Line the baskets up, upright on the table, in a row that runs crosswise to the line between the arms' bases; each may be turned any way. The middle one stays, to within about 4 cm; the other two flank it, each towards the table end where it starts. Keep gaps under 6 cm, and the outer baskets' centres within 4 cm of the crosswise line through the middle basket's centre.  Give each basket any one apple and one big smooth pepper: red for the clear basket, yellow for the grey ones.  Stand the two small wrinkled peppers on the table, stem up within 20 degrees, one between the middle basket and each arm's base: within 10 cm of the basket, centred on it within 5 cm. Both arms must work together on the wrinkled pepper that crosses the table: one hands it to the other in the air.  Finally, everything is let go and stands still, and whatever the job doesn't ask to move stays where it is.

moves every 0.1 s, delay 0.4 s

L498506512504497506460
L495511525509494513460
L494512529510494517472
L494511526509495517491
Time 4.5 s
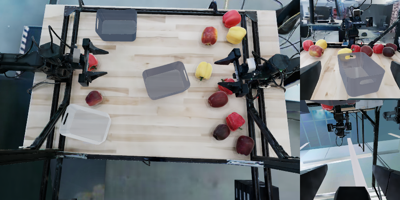C578 R561684316401491495506490401081 L458690330600502498498498400080

L495511524508495517500
L495511524508495518500
L495510524506495519500
L495510524505496519500
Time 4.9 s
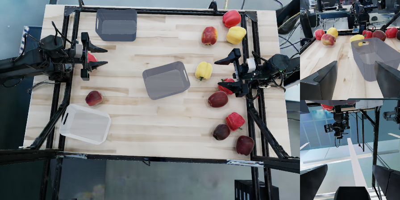C578 R561684316401491495506490401081 L456694339598518506504509401041

L495511524503497520500
L495511525502497520500
L494511526500498520500
L494512528498498520500
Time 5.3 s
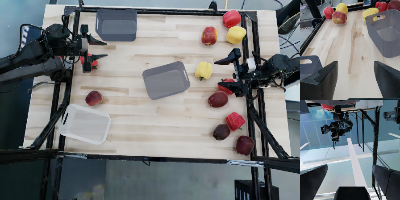C578 R561684316401491495506490401081 L454698348590541516507521403041

L493513529495499519500
L493514530493500518500
L496509519495500511500
L498507516496500507500
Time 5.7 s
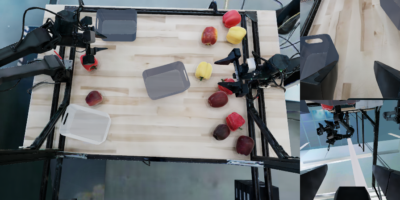C578 R561684316401491495506490401081 L452703359575564520504526403041

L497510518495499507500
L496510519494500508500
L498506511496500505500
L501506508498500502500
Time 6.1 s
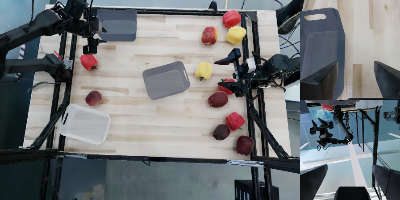C578 R561684316401491495506490401081 L450708368559579515499519402041

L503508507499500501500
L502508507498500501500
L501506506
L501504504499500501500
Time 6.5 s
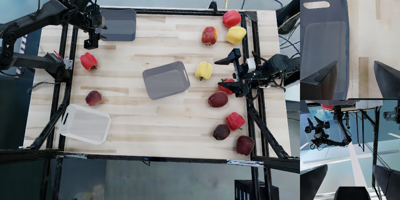C578 R561684316401491495506490401081 L450712374552585510498513401041

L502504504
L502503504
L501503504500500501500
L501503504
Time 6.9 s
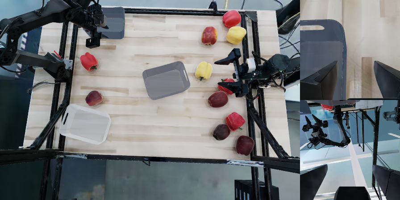C578 R561684316401491495506490401081 L450714376551586508499510401041

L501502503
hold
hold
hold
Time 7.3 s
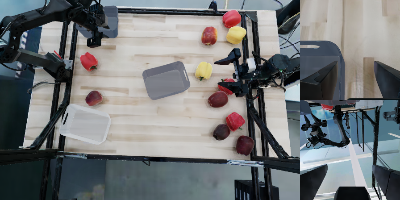C578 R561684316401491495506490401081 L451716377550586508498510400041

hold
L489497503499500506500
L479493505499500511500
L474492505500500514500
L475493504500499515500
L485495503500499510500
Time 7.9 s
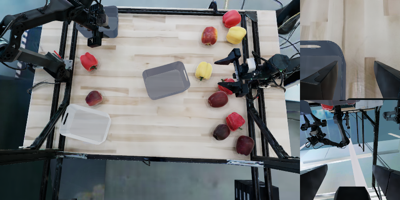C578 R561684316401491495506490401081 L451716378549587508498510400041

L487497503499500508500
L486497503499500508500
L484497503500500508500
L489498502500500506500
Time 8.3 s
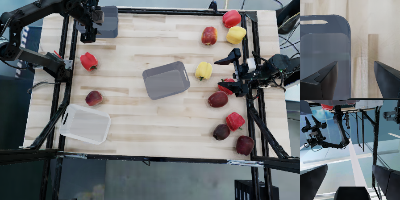C578 R561684316401491495506490401081 L441713380532594508497510401041

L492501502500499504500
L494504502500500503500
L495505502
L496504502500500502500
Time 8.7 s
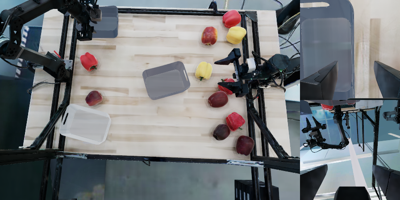C578 R561684316401491495506490401081 L436712382523597508496509400041

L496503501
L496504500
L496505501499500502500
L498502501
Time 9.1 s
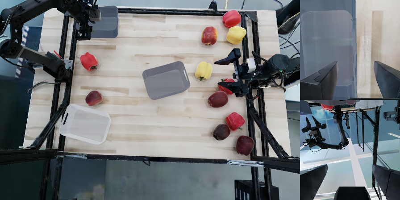C578 R561684316401491495506490401081 L434713382519598508496509400041

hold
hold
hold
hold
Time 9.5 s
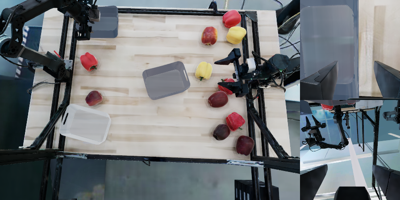C578 R561684316401491495506490401081 L433715383517598508496509400041

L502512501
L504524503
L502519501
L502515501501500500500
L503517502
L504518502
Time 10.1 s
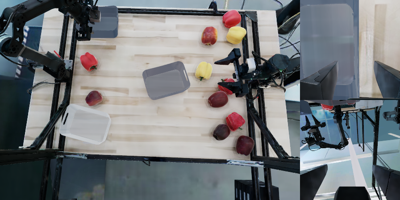C578 R561684316401491495506490401081 L433718383517598507495508400041

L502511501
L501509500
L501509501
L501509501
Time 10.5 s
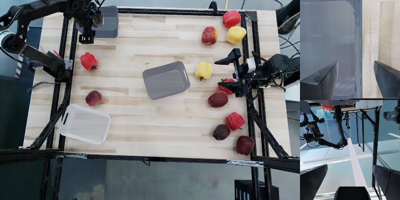C578 R561684316401491495506490401081 L434725384517598508495509401041

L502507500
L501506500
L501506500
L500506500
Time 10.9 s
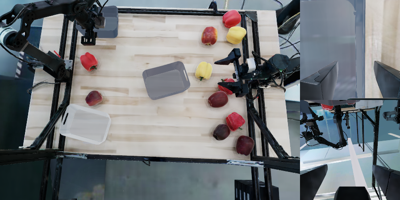C578 R561684316401491495506490401081 L435728384517598508495509401041

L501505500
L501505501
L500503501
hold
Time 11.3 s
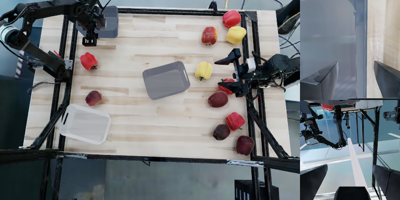C578 R561684316401491495506490401081 L435731384517598508495509401041

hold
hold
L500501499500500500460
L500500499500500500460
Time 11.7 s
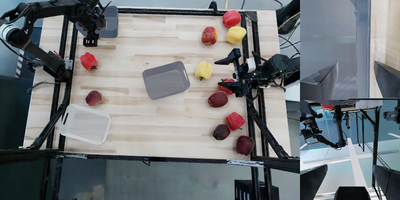C578 R561684316401491495506490401081 L436732385517598508495509401041

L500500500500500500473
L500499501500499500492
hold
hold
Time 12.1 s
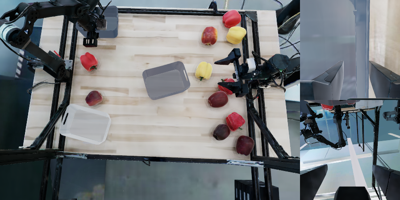C578 R561684316401491495506490401081 L435733384517598508495509401018

hold
L503487500
L506474498
L517475495501501499498
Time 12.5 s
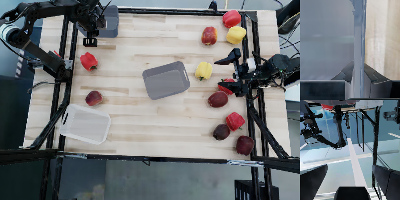C578 R561684316401491495506490401081 L435732384517598508496509400003

L525482493501502499498
L531490492
L532494491500502500498
L533498491
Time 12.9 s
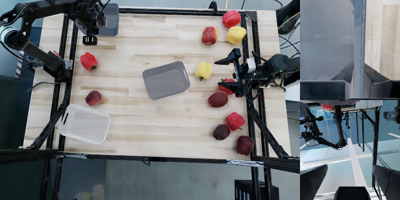C578 R561684316401491495506490401081 L437727384516598508496509400003

L533499491500502500498
L532500491500503500498
L533499491
L533499491500503500498
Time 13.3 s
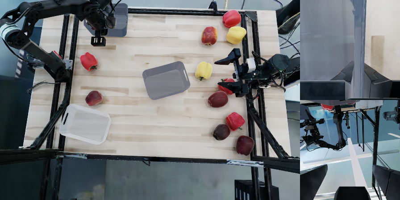C578 R561684316401491495506490401081 L449723380517598508493509401003

L533500491
L533500491500503500498
L532500490500503500498
L533499491500503499498
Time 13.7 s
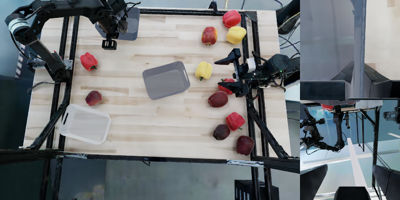C578 R561684316401491495506490401081 L462723375517598507489509401003

L532499491500502499498
L533499491500502500498
L533500490500503500498
L533500491500503500498
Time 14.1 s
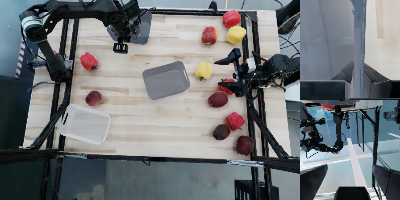C578 R561684316401491495506490401081 L475723371517598506485509402003

L532499491500503500498
L532498491
L532499491500502499498
L533500492
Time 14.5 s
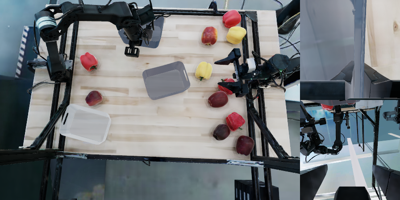C578 R561684316401491495506490401081 L488724367518598506482509402003

L532501492500502500498
L519501495
L516503495500501500498
L517506496
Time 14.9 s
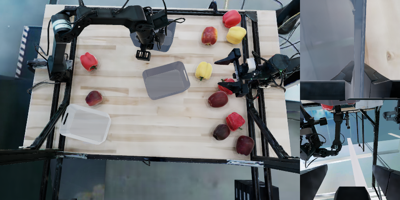C578 R561684316401491495506490401081 L501724363518598505478509403003

L519506495501501499498
L512503497
L506506499
L504508499
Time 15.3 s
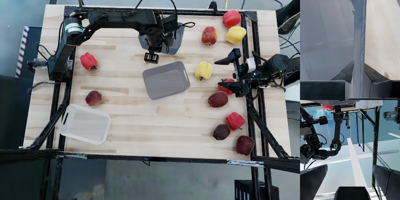C578 R561684316401491495506490401081 L510725360518598505476509403003

L503509499
L502507500
L502505500
L501505500
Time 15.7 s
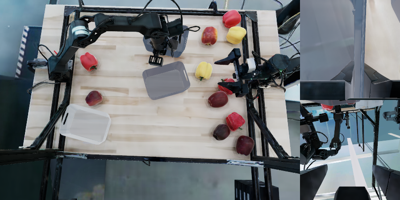C578 R561684316401491495506490401081 L514728358518598505475510404003

L502504500
L502505500
L502505500
L501502499
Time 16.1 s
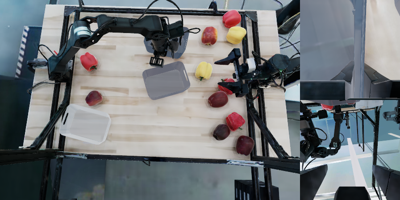C578 R561684316401491495506490401081 L515731358518598505476510403003

hold
hold
hold
hold
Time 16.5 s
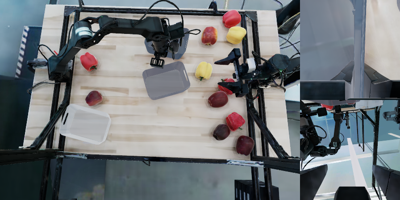C578 R561684316401491495506490401081 L515733358518598505476510404003

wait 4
L500500501500501500538
L500500501500500500538
L501499500499500500529
L500501500500500500510
L500501500
L499502499
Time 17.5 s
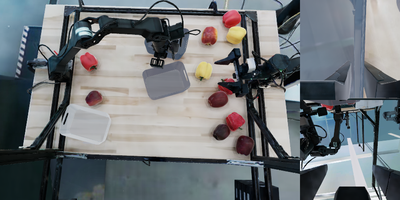C578 R561684316401491495506490401081 L515733358518598505476510404021

hold
hold
L498487499
L496473499
